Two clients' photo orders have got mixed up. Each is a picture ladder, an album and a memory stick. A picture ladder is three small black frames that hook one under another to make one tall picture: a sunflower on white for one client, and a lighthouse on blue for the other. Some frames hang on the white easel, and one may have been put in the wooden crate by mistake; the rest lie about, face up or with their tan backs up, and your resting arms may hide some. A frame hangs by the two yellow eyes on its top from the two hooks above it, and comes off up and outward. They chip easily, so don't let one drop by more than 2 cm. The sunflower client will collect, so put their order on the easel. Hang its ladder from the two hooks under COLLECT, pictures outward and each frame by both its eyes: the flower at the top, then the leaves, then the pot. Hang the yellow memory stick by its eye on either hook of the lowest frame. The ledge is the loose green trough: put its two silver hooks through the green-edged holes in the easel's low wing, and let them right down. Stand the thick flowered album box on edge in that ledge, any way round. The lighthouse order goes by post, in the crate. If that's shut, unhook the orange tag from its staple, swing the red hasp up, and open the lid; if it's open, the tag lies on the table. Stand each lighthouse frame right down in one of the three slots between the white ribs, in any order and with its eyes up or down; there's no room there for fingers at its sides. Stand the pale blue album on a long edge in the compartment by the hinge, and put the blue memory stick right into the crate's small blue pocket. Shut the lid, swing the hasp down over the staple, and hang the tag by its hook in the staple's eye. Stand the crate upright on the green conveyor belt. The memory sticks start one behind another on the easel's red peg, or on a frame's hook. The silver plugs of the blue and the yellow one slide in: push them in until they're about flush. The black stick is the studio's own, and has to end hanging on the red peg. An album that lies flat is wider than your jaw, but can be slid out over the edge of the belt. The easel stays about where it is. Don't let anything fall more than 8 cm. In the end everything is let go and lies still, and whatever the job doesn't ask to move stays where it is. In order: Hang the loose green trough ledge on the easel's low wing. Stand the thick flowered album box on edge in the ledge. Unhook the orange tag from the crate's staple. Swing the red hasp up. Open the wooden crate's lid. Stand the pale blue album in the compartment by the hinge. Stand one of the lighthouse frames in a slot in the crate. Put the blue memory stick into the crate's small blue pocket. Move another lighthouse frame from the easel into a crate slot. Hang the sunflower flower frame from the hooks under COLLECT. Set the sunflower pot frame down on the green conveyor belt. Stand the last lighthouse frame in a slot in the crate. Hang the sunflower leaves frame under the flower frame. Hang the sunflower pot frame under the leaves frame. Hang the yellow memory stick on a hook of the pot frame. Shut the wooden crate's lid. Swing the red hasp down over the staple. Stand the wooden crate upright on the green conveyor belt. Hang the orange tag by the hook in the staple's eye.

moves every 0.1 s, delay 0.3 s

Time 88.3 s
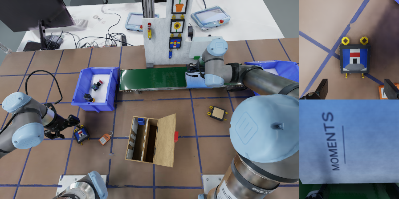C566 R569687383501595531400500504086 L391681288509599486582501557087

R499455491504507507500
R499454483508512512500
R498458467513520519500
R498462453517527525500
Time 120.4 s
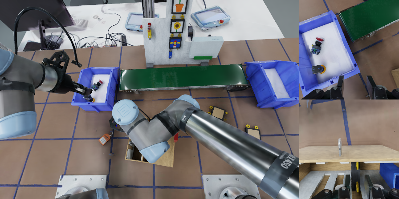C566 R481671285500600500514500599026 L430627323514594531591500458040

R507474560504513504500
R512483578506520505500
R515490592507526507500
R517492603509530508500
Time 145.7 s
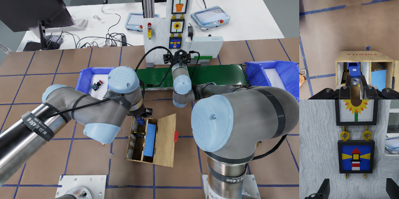C566 R534659402502533594600499498087 L483654300500600500599500486018

hold
hold
hold
hold
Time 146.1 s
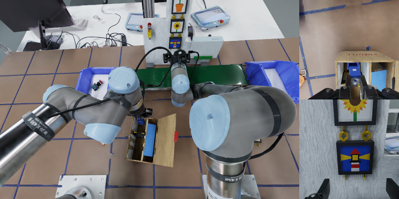C566 R534659403504533594600499496087 L483655300500600500599500486018

hold
L499505501
L499510502499499499490
L499512502
L499513502
L500514501
L500515501
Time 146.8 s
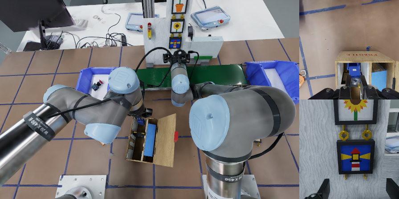C566 R534659403504533594600499496087 L483655300500600500599500486018

L500519500
L500522500
L500525500
L500528500
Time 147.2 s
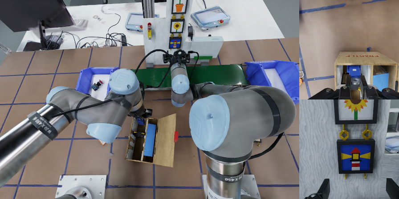C566 R534659403504533594600499497087 L483659301500600499599499487018

L500527500
L500526500
L500519500
L499513500
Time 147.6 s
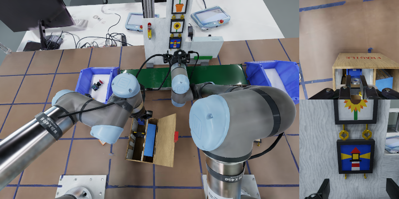C566 R534659403504533594600499496087 L483664301501600499599499487018

L499508500
L499504500
L500502500
hold
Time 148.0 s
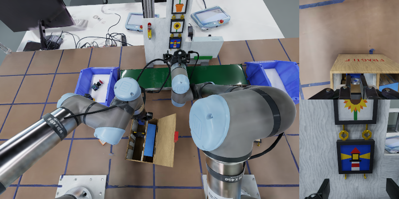C566 R534659403504533594600499496087 L483669301501600499599499487018

hold
hold
L500500500500500500514
L500500500500500500510
L500500500500500500510
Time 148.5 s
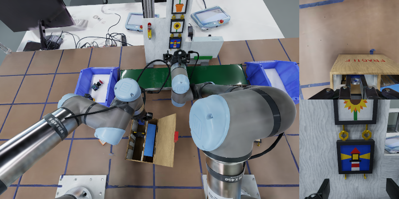C566 R534659403504533594600499496087 L483670301501600499599499487018

L500500500500500500510
L500493500
L500486500
L500469501
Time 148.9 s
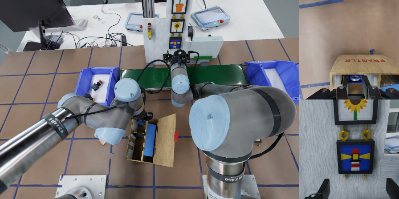C566 R534659403504533594600499496087 L483670301501600499599499487026

L500453502500499500500
L502441509500489500500
L504434516500480500500
L506432526501467501506
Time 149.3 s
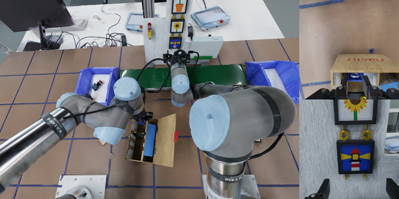C566 R534659403504533594600499496087 L483667300500600499599499487028

L508433534501457501506
L509438536501454501510
L509444536501453501510
L507455530501461501507
